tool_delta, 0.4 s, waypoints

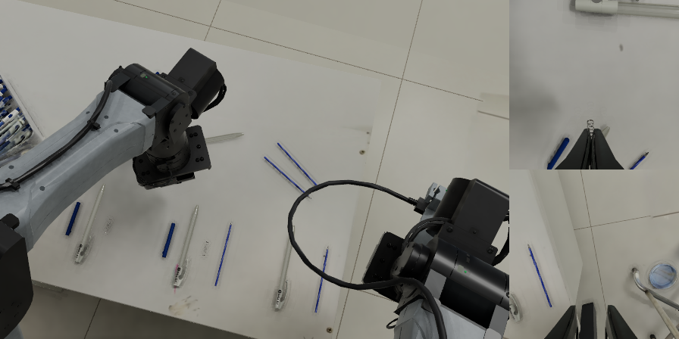R 187 662 83, 9 98 17, 89 -1 -46, 20. L -117 746 242, -1 100 -3, 96 2 27, 3. Camera 812, 0 95 32, 100 0 0

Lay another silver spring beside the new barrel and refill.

R522544449499506510501 L442545492499502514497
